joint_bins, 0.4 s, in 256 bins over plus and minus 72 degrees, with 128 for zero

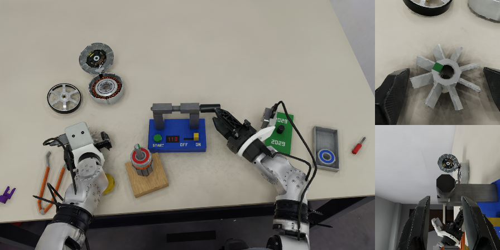R joints -21 -4 -30 14 90 53 -6, 391 -124 102, 89 46 0, 0 -1 -100, 35. L joints -49 33 -54 41 -76 8 29, 453 192 18, 85 12 -51, 14 -99 0, 76. Camera 60 31 687, 48 -12 -87, -25 -97 0

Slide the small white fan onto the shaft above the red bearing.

128 128 128 128 128 128 128 112 128 127 128 130 128 127 127 107
